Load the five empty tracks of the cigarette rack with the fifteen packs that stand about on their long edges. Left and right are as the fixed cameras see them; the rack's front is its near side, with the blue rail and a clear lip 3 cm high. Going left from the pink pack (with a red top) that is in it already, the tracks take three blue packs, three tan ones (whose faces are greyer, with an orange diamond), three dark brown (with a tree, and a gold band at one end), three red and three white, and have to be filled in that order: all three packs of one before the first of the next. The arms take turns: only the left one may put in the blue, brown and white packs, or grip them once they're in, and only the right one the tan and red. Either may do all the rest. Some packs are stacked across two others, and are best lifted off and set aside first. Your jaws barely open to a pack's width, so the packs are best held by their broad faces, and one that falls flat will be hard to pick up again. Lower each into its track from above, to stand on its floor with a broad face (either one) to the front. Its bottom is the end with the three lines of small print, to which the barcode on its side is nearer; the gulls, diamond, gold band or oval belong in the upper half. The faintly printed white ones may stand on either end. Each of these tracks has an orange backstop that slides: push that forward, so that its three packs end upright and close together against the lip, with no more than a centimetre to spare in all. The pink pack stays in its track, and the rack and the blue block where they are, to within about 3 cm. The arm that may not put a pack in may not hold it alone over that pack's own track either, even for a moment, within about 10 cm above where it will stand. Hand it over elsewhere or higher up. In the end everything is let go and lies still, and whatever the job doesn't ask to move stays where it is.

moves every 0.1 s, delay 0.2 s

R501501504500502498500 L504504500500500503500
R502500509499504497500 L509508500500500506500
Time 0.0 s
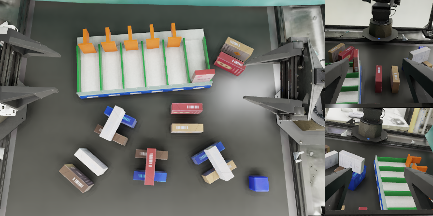C578 R539597284400505507506483598056 L456595287600501504504495400056

R498497522498508497500 L521516500500500512486
R493490533497513498500 L531519500501501515486
R492488548493518485500 L545528499501501527492
R494490557489522472500 L553535499500502537500
R509502557486524467487 L560540499499502540500
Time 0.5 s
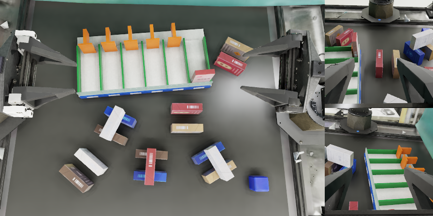C578 R538598291402513517515485598056 L463603287598519503504497400043

R523510554486524469487 L563541498497502539500
R541520545485524471492 L564542498498502536500
R552528537483524472500 L564541499500502533500
R555531527482524475500 L562540500501501528500
R553530521482523478500 L559538500502500525500
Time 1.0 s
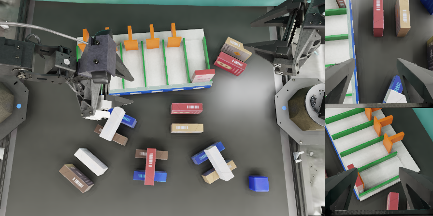C578 R547606314430561538542491590044 L488625287569573500502498400043

R543523516485519482500 L552533498502500519500
R535517514486517485500 L547529497502501515500
R522509511490512490500 L537523495501501509500
R513503509493509494500 L530518495501500505500
R505498506497505498500 L520509495
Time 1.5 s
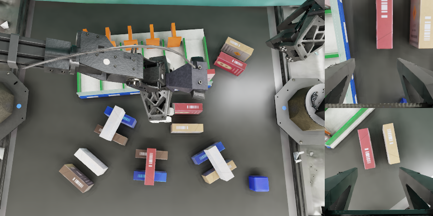C578 R567620321466587535564495577044 L509647288537593502501501400043

R502496504 L513502496
R500495504 L509492496500500497500
R500495504 L507486497500500496500
R500495504 L507484497500500496500
R500494504 L506484497500500496500
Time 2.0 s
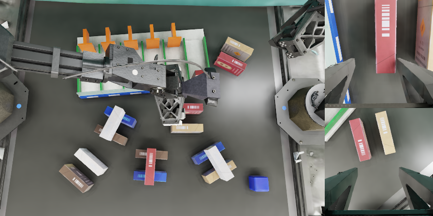C578 R570621322471590532567495574044 L514657288531595503501502400043

R500495503 L505484497500500496500
R500497502 L506483497500500496500
L505484497499500496500
L504485497499500497500
L503488498
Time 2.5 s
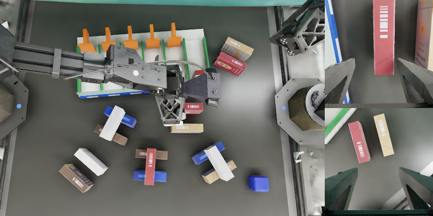C578 R570620323471590533568496573044 L515656288532595503501502400043

L502493498
L500498499
hold
hold
hold
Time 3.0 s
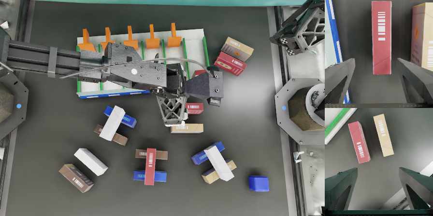C578 R570620323471590533568496573044 L516653287534594502501502400043

hold
L501497497
L501494494
L502502494
L502510496
L503522499
L502534501
L500536501
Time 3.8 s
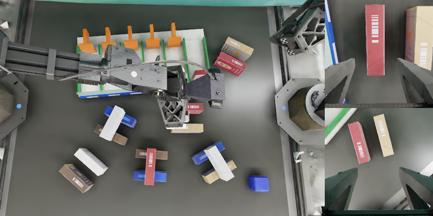C578 R570620323471590533568496573044 L517652285535594502502501400043

L497532501501499503500
L495524501501499503500
L495519501500500503500
L494516500500501503500
L494516500500501503500
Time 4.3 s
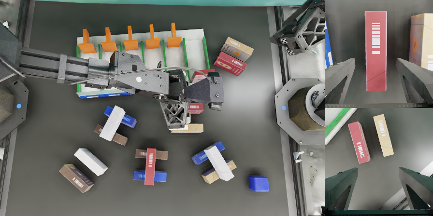C578 R570620323471590533568496573044 L519658286537593503503502400043

L494515501501500504500
L494514501501500503500
L495512500500501503500
L497506499
L499503500
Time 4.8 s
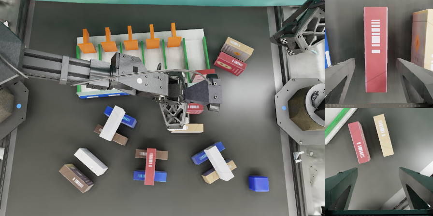C578 R570620323471590533568496573044 L518661286535593503502502400043

L499502501
hold
hold
hold
hold
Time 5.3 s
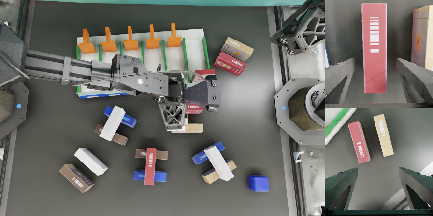C578 R570620323471590533568496573044 L518662285534594502502502400043

L500500500500499500467
L500500500500499500467
L500500500500500500480
L500500500500500500491
L500500500500500500491
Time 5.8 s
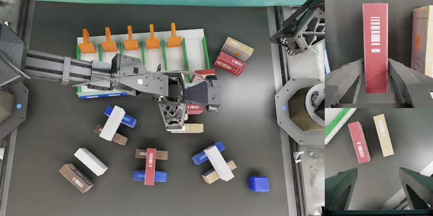C578 R570620323471590533568496573044 L518662285534594502502502400019

L500500501500499500491
L500492500
L500485500
L497470497501504500490
L497454493502508498490
L491436481503519496490
L484427470504529495490
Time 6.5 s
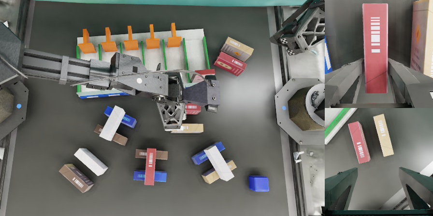C578 R570620323471590533568496573044 L515660285531595502500502400019

L475432461505537495490
L469442458505541497490
L467456459505542498490
L466464460505542499490
L466474461504542499490
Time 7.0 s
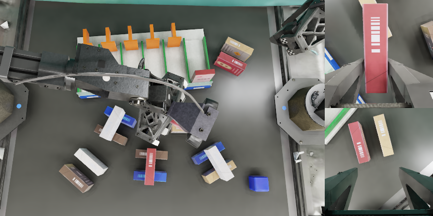C578 R570620323471590533568496573044 L508635272533594493451510413019

L466480460504542500490
L467488460503542501490
L467494461502542501490
L467502461501542502490
L467507461500542503490
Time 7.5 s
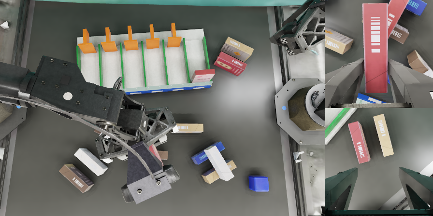C578 R570620323471590533568496573044 L496628254522596480408514464019

L466516461499542505490
L466522462499542506490
L467535463498542509490
L467543463497541510490
L471547468497535510490
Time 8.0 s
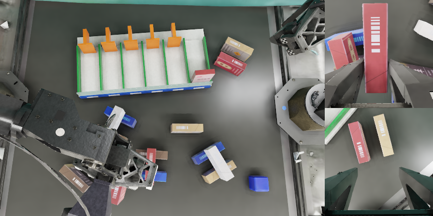C578 R570620323471590533568496573044 L482633236500596473405509530019

L474549473497529510490
L483548484498517507490
L491546492499507505490
L496534497499502502490
L497525499
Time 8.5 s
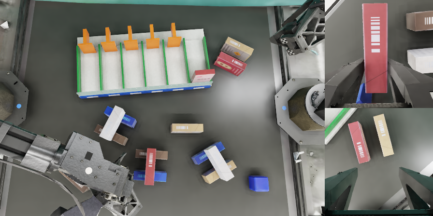C578 R570620323471590533568496573044 L472654223477594475428501569019

L498513499
L498507499
L498502499
L497502499
L497502499
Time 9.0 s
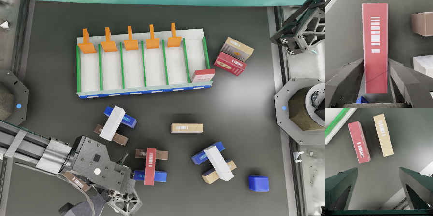C578 R570620323471590533568496573044 L472661223477594475428501569019

L497501499
hold
hold
hold
hold
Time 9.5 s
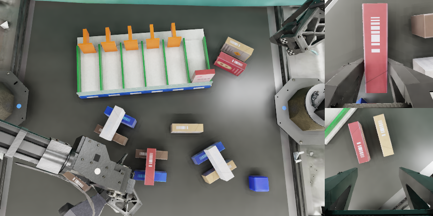C578 R570620323471590533568496573044 L471662223476594474428501570019

hold
L500500500500500500521
L499501501500500501521
L500500500500500500515
hold
hold
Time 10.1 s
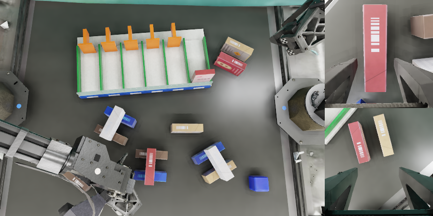C578 R570620323471590533568496573044 L471662223475593474428500570038

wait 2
L501493501
L502486501
L505471503501499500500
L509457504501497498500
L523447511505489496500
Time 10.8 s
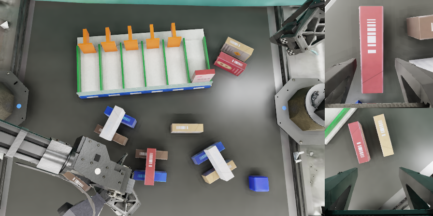C578 R570620323471590533568496573044 L470661223473593475429498570039

L535445519510481494500
L546448526514472492500
L551451529516467490500
L549462528515467489500
L545474525514468490500
